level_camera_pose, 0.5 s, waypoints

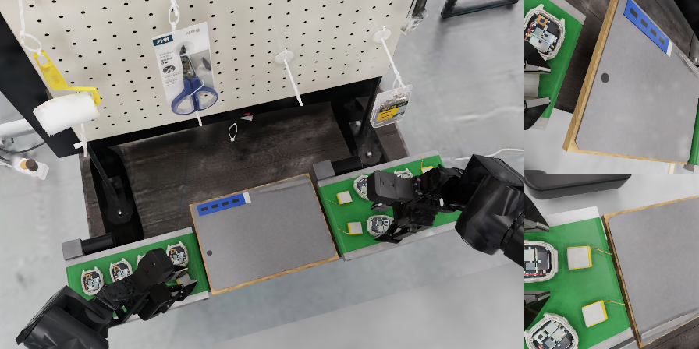R 235 1058 378, -43 90 0, -1 0 100, 57. L -157 1115 278, 57 70 43, 59 1 -81, 25. Camera 1198, 0 91 42, 100 0 0
R559764344457590500499500600057 L461779320557570543559501419025

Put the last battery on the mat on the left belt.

R559764344458591500500500600020 L461778319557570542559500420040
